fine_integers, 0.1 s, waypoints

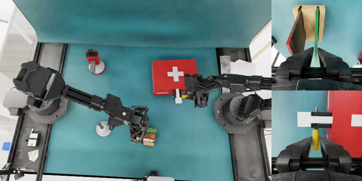R 61 -224 81, -3 43 -90, 100 9 1, 15. L -113 -26 113, -4 -33 -94, 99 -12 0, 5. Camera -254 9 988, 34 2 -94, 5 -100 0
6148,-22407,8051,-18709,-20578,-4350,1543,-11262,-2581,11275,21692,19217,-3675,464

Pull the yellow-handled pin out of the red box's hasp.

6322,-24009,8306,-18841,-20607,-4214,0,-10753,-1320,14442,21639,19236,-3734,2397
